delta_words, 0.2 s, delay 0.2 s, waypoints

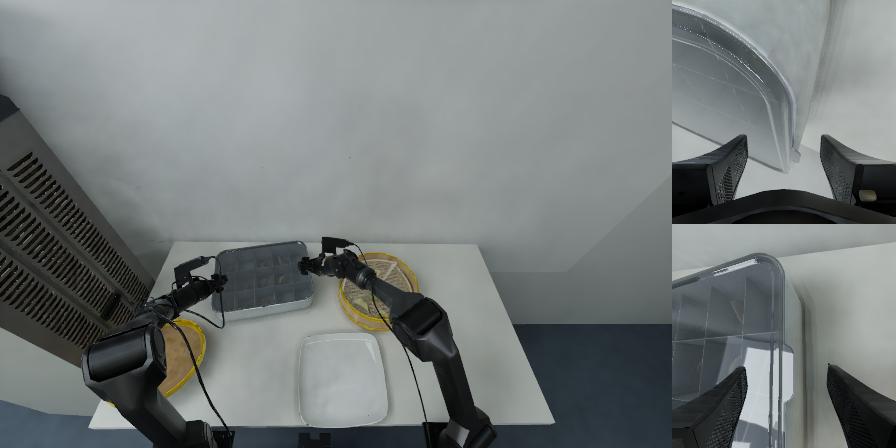R -53 810 558, -44 77 46, 90 39 20, 63. L -356 812 495, 17 65 74, -90 40 -15, 63. Camera 897, 2 73 68, 100 -3 0

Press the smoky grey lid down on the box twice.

R right 17 down 27 near 1 tipnear 2 cw 1 tipright 3 open 1 L left 24 down 17 near 9 tipnear 2 ccw 4 tipleft 1 open 1
